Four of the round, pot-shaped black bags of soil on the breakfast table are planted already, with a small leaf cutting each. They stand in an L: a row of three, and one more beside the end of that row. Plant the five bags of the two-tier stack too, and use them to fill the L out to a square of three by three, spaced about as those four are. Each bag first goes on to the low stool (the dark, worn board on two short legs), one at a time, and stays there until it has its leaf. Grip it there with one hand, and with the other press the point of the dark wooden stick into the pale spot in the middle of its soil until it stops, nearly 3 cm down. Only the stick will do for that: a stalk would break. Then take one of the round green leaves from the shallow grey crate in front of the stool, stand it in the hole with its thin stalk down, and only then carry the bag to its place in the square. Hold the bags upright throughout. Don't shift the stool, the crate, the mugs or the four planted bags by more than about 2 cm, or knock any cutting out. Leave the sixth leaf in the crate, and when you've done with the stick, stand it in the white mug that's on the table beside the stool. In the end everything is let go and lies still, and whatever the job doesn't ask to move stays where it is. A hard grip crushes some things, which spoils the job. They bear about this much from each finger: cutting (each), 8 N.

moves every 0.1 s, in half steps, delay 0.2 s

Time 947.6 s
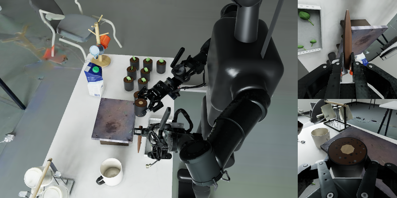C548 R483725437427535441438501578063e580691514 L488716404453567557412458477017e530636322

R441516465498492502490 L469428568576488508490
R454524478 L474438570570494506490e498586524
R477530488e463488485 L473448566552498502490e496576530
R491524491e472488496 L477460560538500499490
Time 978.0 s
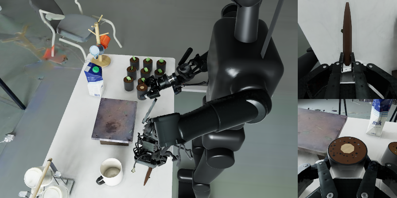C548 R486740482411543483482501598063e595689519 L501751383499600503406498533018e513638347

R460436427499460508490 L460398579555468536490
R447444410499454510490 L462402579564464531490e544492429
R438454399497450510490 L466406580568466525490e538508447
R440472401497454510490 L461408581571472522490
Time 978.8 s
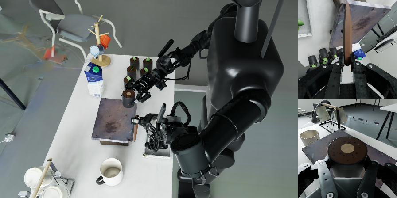C548 R469723449430534437433501575063e569686521 L485710418451558566413460471018e524637328

R478540470500494502490 L465434586572496502490e495590534
R489538483 L467444582556500500490e493580542
R493528493 L472458576540502497490
R496520496e485494493 L473476566524502498490
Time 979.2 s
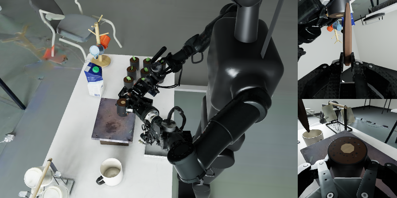C548 R464730441435532431428500569063e559686513 L476693435445515582417479449018e523651331

R498518496e484492497 L476492554514500499490
R498508500 L485508533506500498490
R498506502 L495518518
R500506504 L498514506
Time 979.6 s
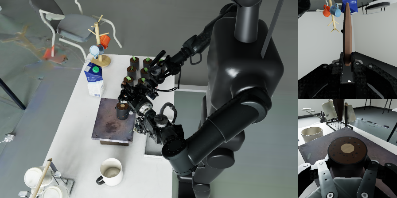C548 R464733440435532431427500568063e557685511 L471689446446502584416488446018e521659340

R500506504 L500506504
R500506504
R500506504
R500504502
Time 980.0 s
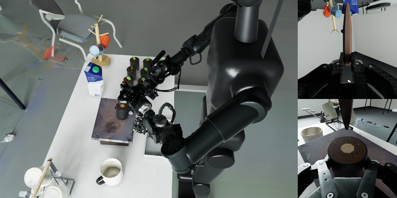C548 R463733440435531431427500568063e557685511 L471691447446502584416489447018e521661342

R500504502
R500504502
R500504502
R500504502
R502504502
R502504502
R502504502
R502504502
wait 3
L498510498502496500490
R500504502 L496518496502492502490
R500504502 L496530496500488500490
R500504502 L496534496500486500490
R500504502 L498536498502490500490
R500504502 L500536498e521536508
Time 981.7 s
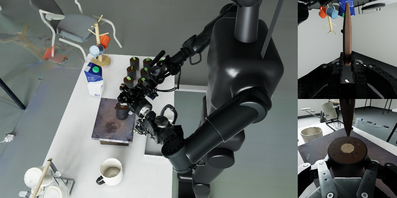C548 R463733440435531431427500568063e556685511 L469695447440500580420488441018e522664344

R500504502 L498536498e522534504
R500504502 L498538496
R500504502e491492507 L498534496
R500504502e491490507 L498530496
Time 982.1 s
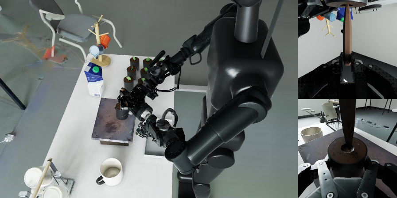C548 R463733440435531431427500568063e556685511 L469701446438499579422489438018e524670346

R502504502 L500526496
R502504502 L500524496
R502504502 L500516498
R502504502 L500512498e508510499
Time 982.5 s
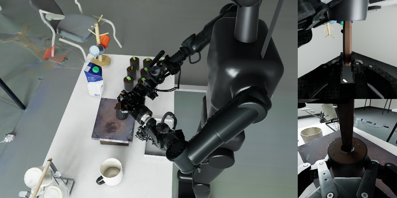C548 R463733440435531431427500569063e555684512 L468705446438498579422489438018e526673348

R502504502 L500512498e508508497
R502504502 L500512496
R502504502 L500510496
R502504502 L500510496
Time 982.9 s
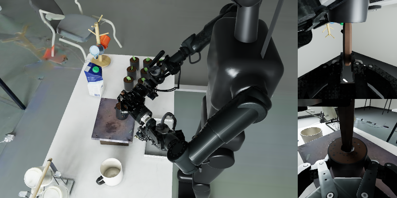C548 R463733440435531431427500569063e555684512 L468706446438498579422489438018e527674348

R502504502 L500510498
R502504502 L500510498
R502504502 L500510496
R502504502 L500510496
R502504502 L500510496
R502504502 L500510498
R502504502 L500510498
R502504502 L502496498
R502504502 L504482498
R502504502 L506450500
R502504502 L506420504
R502504502 L499424488500498502490
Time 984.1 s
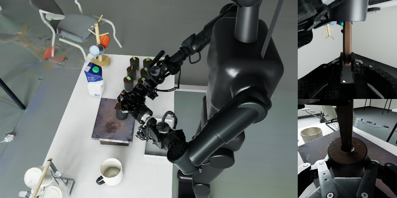C548 R463733440435531431427500569063e555684512 L469704446438501578422489438018e526673346

R502504502 L493440467e509480457
R502502502 L483468432498494498490e525484442
R502500502 L479488408498488494490
L471510383495480490490
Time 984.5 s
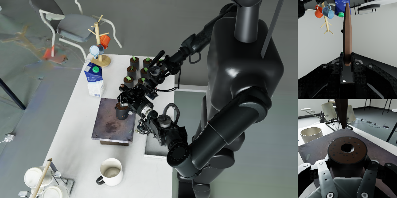C548 R463733440435531431427500569063e555684512 L469691443437501578423489438017e526667339

Re493492507 L470516373495478488490
Re491492507 L468526367495476488490
L468530369495474488490
L468536373495474486490
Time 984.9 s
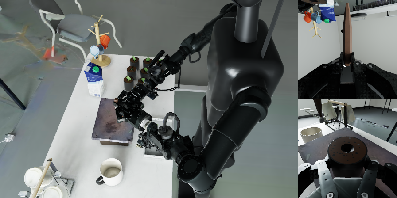C548 R463733440435532431427501569063e555683512 L463694420428508569431493428017e533662327

L470538375497474486490
L470546377497476488490e536492473
L471552381497478490490e532500480
L479556406499482492490
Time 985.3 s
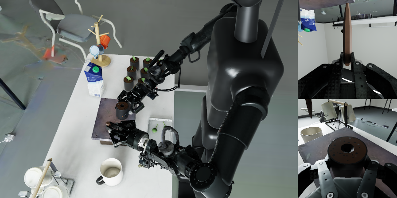C548 R463734440435532431427500569063e554683513 L457701395418518555444498417017e539657319

L485554431498490496490
L491538461
L494528477500496498490
L498512494
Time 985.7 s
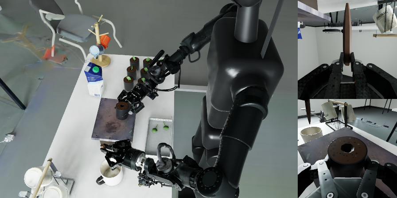C548 R463734440435532431427500569063e554683513 L453712378414523546452500412017e543658317

hold
L500496502
L500496502
hold
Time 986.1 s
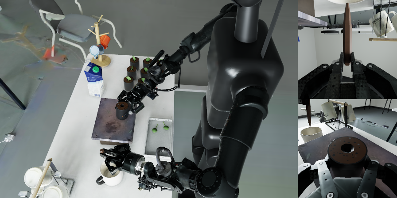C548 R463734440435532431427500569063e554683513 L453715376414523545454500411017e543660318

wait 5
L498514500
L498526502
L500556502
L500574504
L498580506
L495572510
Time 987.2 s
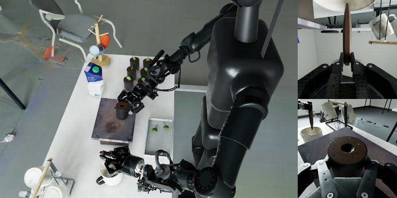C548 R463734440435532431427500569063e554683513 L452721376414522545454500411017e543664321

L493556509
L491546509
L493532507
L496522506
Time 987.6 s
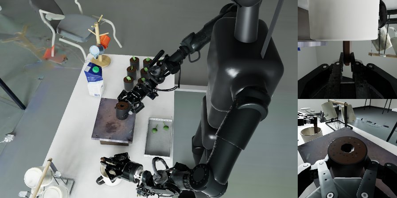C548 R463734440435532431427500569063e554683513 L451734377414523545453500412017e541673328

L500512504
L500506502
hold
hold
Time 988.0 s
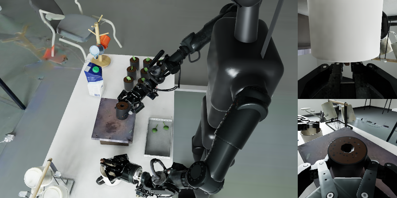C548 R463734440435532431427500569063e554683513 L450738378414523545453500411017e541676332

hold
hold
L500500500500500500516
L502500498500500500516
L502500498500500500512
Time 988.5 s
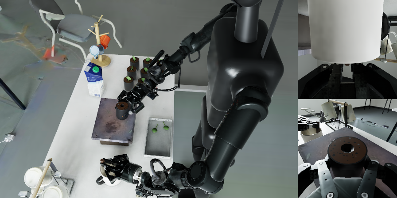C548 R463734440435532431427500569063e554683513 L450738378414523545453500411019e541676332

hold
hold
hold
L502496498
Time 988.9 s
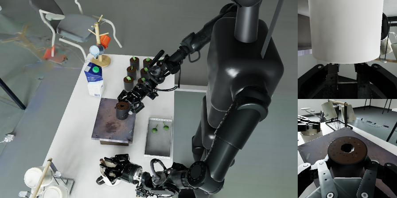C548 R463734440435532431427500569063e554683513 L450738378414523545453500411032e541676332

L506494496
L523482488
L538472479
L550472480496502500500
L553474484494504502500
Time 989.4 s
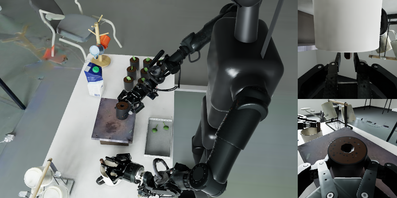C548 R463734440435532431427500569063e554683513 L453735377414523545454501411032e542674328

L556484508482514505500e525474466
L554494526469522508500e516478475
L551502540453534514500
L549506546438546521500
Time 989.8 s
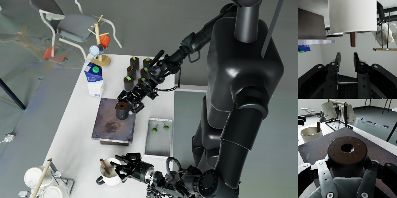C548 R463734440435532431427500569063e554683513 L464730377417525549447490416032e546668321

L540502547435554529500
L535500545435560533500
L531504543437560537500
L529504544441562539500
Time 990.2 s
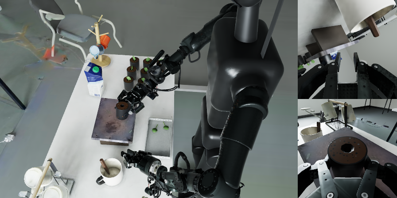C548 R463734440435532431427500569063e554683513 L474732387432537563428449452032e544662318

L530506547447564540500
L526504546449566542500
L526506546452568544500
L528506550456570545500
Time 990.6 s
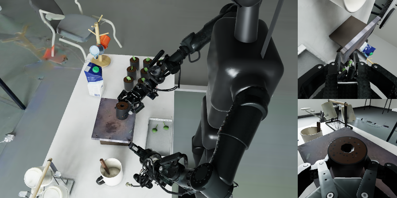C548 R463734440435532431427500569063e554683513 L482735396452550572440421514032e538656319

L526510550460572547500
L526508552464574547500
L526510550466574547500
L526508550468576548500
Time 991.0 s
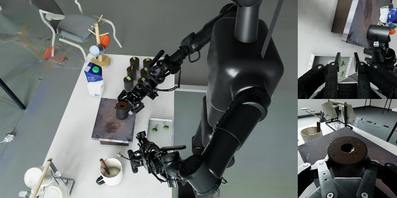C548 R463734440435532431427500569063e554683513 L488737405472561574488421560032e531653324

L524510550472578546500
L524510550476578546500
L524512550480580547500
L526514552482582547500
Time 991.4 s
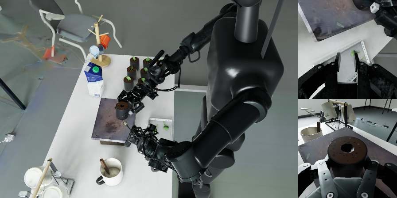C548 R463734440435532431427500569063e554683513 L494740414490571569550443566032e522650333

L524516552484582545500
L528514554487584543500
L526518554489578539500
L528522556491572535500e482504579
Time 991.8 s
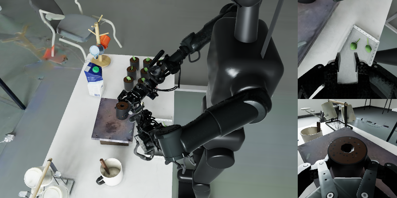C548 R463734440435532431427500569063e554683513 L500744423504579561593474527032e515648346

L528528552494556526500e491516567
L528532550497538516500
L519528536499522510500
L514524523500510504500
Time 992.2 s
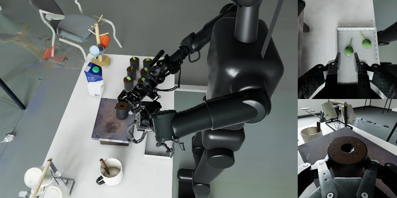C548 R463734440435532431427500569063e554683513 L504749433511585552599497483032e511649360

L505514508
L504506504
hold
hold
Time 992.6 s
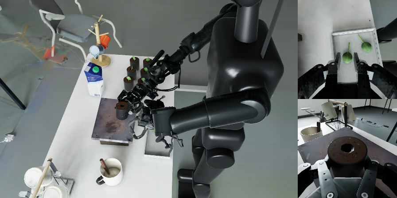C548 R463734440435532431427500569063e554683513 L506752437512585550597500476032e511652366

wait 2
L500514500500500500506
L502526500500500500506
L506534498
L506534500
L504528500
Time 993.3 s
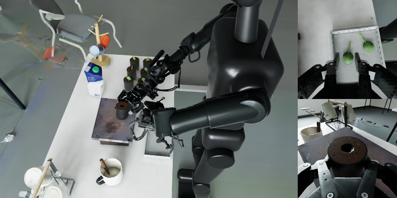C548 R463734440435532431427500569063e554683513 L506756437512586550597500476037e512655367

L504522500
L504512500
L502504500
L502500502502502500495
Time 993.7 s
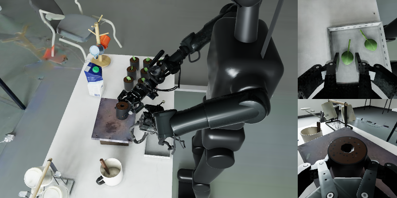C548 R463734440435532431427500569063e554683513 L507761436512586550597500476037e513659368

L502500502502502500495
L502502500500500500495
L500500500500500500495
L500500500500500500495
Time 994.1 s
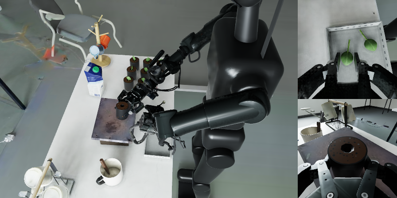C548 R463734440435532431427500569063e554683513 L507761437512585551597500476033e513659368

L500500500500500500495
hold
hold
hold
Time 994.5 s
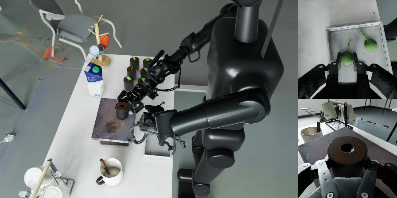C548 R463734440435532431427500569063e554683513 L507761437512585551597500476028e513659368

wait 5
L500486500
L500472500
L504456498500498500500
L512450497500496498500
L530450496501482490500
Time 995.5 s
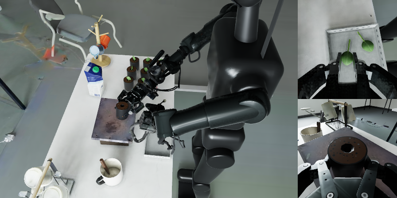C548 R463734440435532431427500569063e554683513 L508758437513585551597500476027e512656367

L541452495501466486500
L541448495502450476500
L532444497503438466500
L516444497503426460500
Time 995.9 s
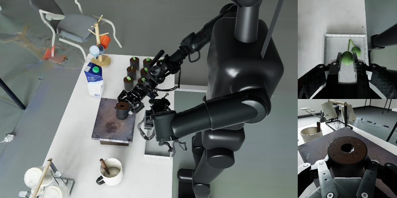C548 R463734440435532431427500569063e554683513 L515748437510584553599492494027e512651359

L506444498505420456500e530524430
L496444500508418454500e533526434
L492444499510418453500
L482446503512420451500
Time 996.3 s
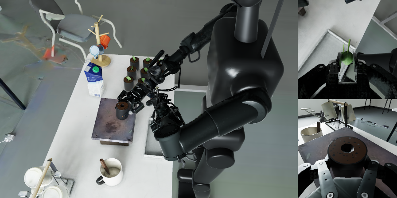C548 R463734440435532431427500569063e554683513 L518736437504580560582463544027e516653347

L476448502512422451500
L466450501514420451500
L466452503518422451500
L462458503520424449500
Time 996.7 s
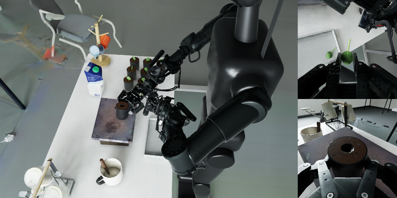C548 R463734440435532431427500569063e554683513 L514725439494575566525437573027e521657339

L459460505520424447500e511508491
L456462504522424448500e510512495
L451460506526428452500
L451466508530428450500
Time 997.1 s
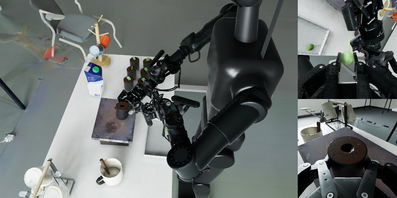C548 R463734440435532431427500569063e554683513 L506716440483569570458430558027e525661336

L453472508532428448500
L449478508536428447500
L447482510538430447500
L445490510540432449500e512532527
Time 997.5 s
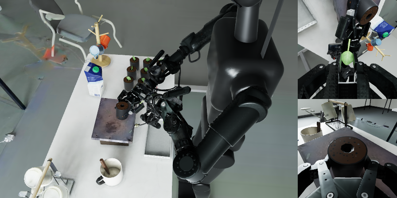C548 R463734440435532431427500569063e554683513 L494708441468562571416447509027e530670337

L441490509540434451500
L431500505533446461500
L431504507531456468500
L441516505520472479500
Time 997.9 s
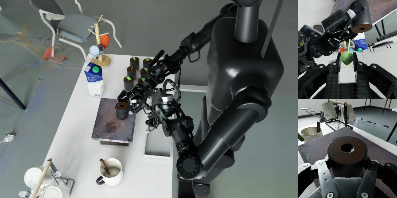C548 R463734440435532431427500569063e554683513 L482705443455556569412484455027e533678343

L451522506513486489500e477484510
L470526502504494494500e473472492
L479526490
L492514495
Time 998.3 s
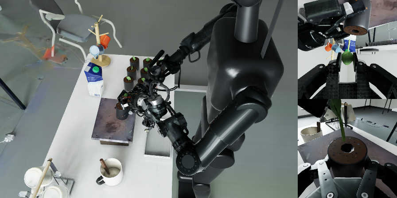C548 R463734440435532431427500569063e554683513 L472709445450553569420504440027e533681348

L496504496
hold
hold
L498506498
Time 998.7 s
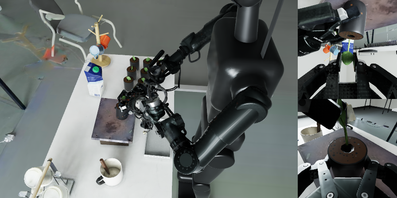C548 R463734440435532431427500569063e554683513 L470711444450554568421503439027e532680348

L496514498
L496524496
L498526496e493490491
L498526496e493488491
L493524493
